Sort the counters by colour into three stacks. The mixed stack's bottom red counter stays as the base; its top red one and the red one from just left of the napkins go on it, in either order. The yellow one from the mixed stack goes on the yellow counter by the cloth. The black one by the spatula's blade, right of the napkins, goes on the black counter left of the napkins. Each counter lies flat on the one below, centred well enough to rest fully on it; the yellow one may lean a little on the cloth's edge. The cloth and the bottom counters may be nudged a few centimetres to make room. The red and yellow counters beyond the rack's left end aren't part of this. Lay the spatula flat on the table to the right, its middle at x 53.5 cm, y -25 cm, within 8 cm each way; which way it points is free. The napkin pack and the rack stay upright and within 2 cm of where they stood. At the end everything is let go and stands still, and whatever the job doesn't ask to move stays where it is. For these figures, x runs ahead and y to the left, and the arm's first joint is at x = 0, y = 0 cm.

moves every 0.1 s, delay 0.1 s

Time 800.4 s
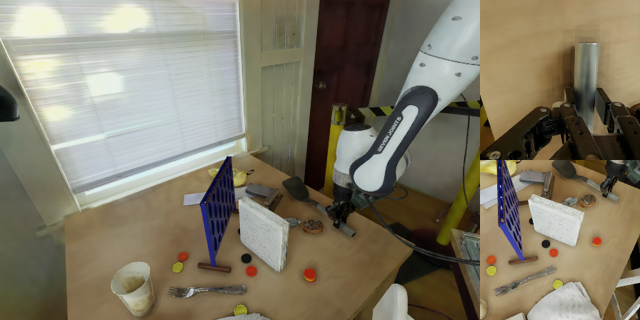C528 R574650404500600500412500453032e619492357

R500500499500500500507
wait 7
R501485499
R500471499
R491454488
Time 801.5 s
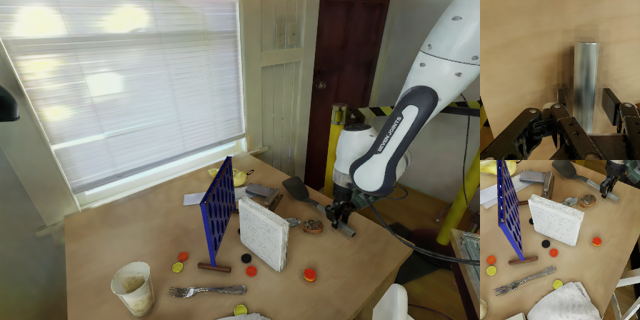C528 R574649404500600500412500453043e620491356

R483441475
R477446464
R474457456
R475470454
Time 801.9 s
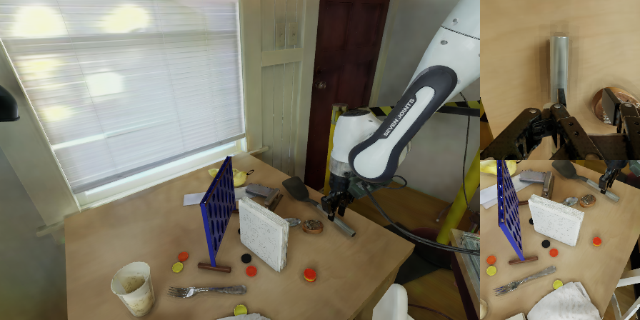C528 R567637400498600500412499452043e625486349

R485482465
R485488468
R484490468501501497500
R479490465
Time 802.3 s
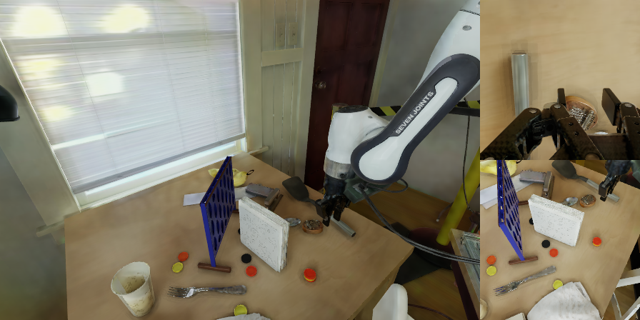C528 R559633389498600500412498452043e626483343

R483490471
R480491470
R478492470
R474493467
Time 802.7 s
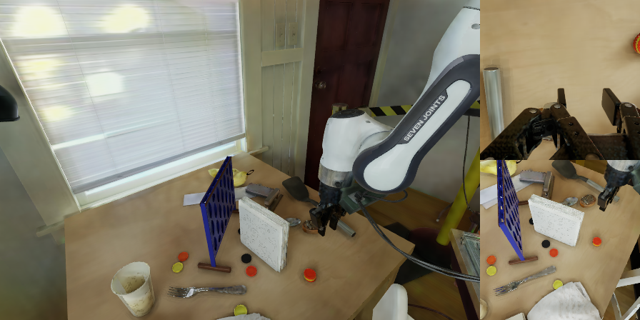C528 R553632379498600500413498452043e625483341

R479494474
R477499474
R476504474
R473508472501501497500
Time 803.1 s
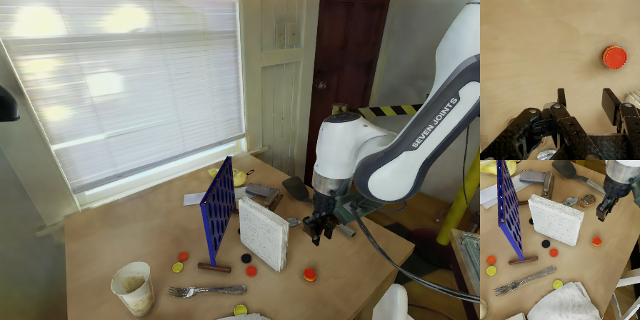C528 R546631369498600500413498452043e623483338

R476509476501501497500
R480515482501501497500
R484518489501501497500
R487520493
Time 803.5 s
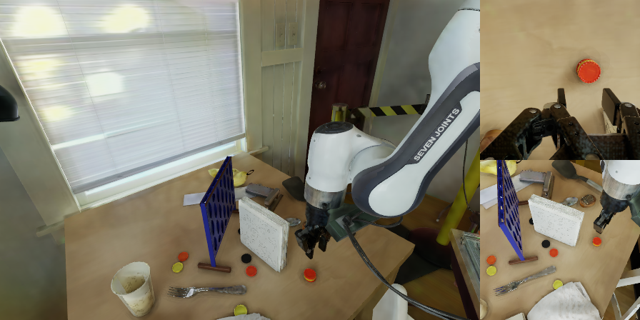C528 R540633361499600499413498451043e619485338

R487519495
R488517496
R490511498
R492509500
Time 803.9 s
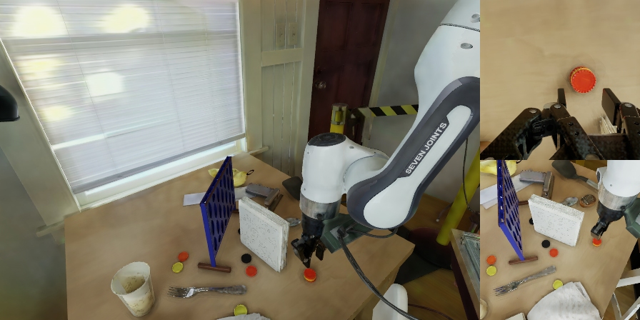C528 R538638359500600499413499451043e614488339

R493508501
R494509501502502500500
R495511501
R495512501
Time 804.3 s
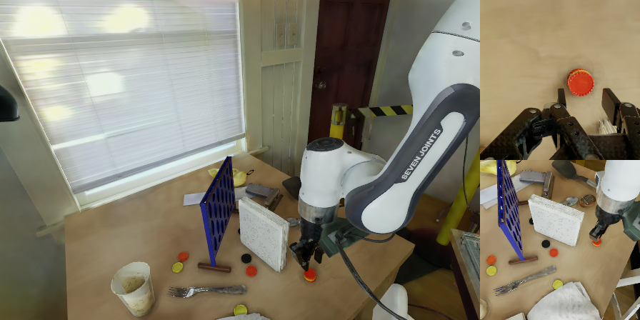C528 R537641359500600499412499452043e612489340

R496509502
R496506502
R495503503
R495501503
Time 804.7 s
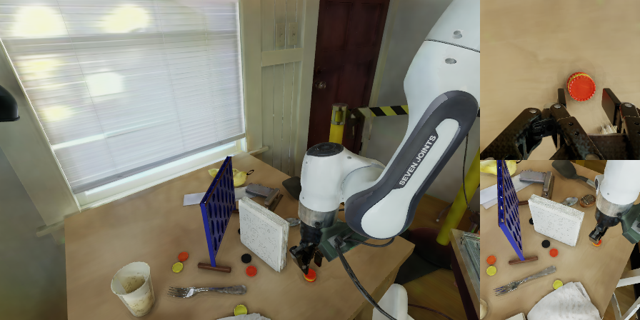C528 R537643358499600498412499452043e610490340

R495500503
R497501502
R499501501
hold
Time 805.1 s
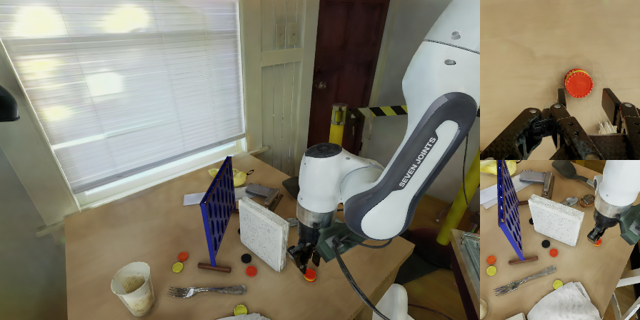C528 R536643359499600500412499453043e610491340

hold
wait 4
R501504499
R502508499
R502508499
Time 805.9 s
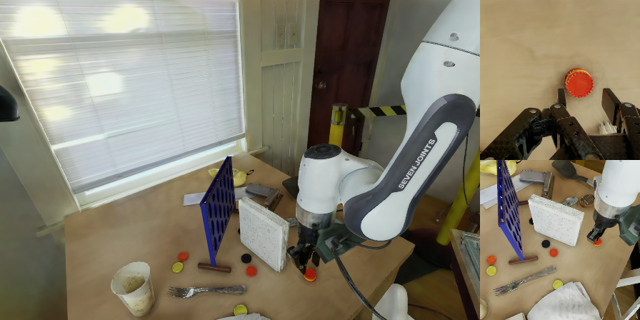C528 R536644359500600501412500453043e609491340

R501510499
R499510499
R497509500
R496510500
